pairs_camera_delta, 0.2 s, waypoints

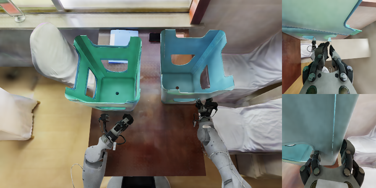R 401 11 1060, 1 -95 31, 99 4 11, 67. L -60 119 854, 67 -73 11, -12 -26 -96, 0. Camera 1205, 0 -31 -95

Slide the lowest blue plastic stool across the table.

R: position x=-11 y=+56 z=-19 rotation rx=+0.0 ry=-0.5 rz=-0.6 grip=-10 | L: position x=+0 y=+0 z=+0 rotation rx=+0.1 ry=+0.0 rz=-0.3
